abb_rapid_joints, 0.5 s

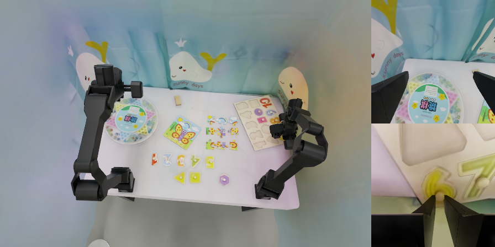R joints -20 101 57 -39 19 -111, 279 -472 23, 0 -34 -94, 100 0 0, 8. L joints 1 69 75 -44 -1 0, 351 316 299, 78 2 -62, 2 -100 -1, 86. Camera -149 42 953, 46 1 -89, 5 -100 1
T_ROB_R: MoveAbsJ [-20.1,101.1,57.2,-38.9,18.6,-111.2], vmax, fine, tool0;
T_ROB_R: g_MoveTo 8.3;
T_ROB_L: MoveAbsJ [1.1,68.9,74.6,-44.0,-0.7,0.0], vmax, fine, tool0;
T_ROB_L: g_MoveTo 86.0;

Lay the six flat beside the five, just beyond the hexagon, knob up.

T_ROB_R: MoveAbsJ [-20.1,98.3,60.7,-45.4,18.6,-111.2], vmax, fine, tool0;
T_ROB_R: g_MoveTo 0.0;
